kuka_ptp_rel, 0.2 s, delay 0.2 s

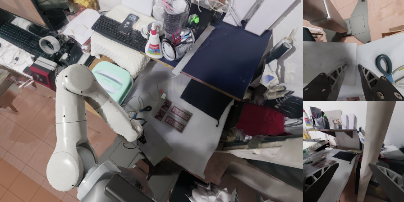R joints -125 -78 162 -125 27 30 74, 255 -405 262, 90 36 -25, 37 -93 0, 82. L joints 161 53 -121 -136 36 1 -47, 223 121 24, 11 -4 -99, 30 95 -1, 29. Camera 187 17 966, 25 16 -95, 55 -84 0

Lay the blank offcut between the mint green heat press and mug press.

L: PTP_REL {A1 -0.37, A2 1.54, A3 1.31, A4 0.43, A5 -0.39, A6 1.14, A7 1.52}
L: GRIP(24.1)
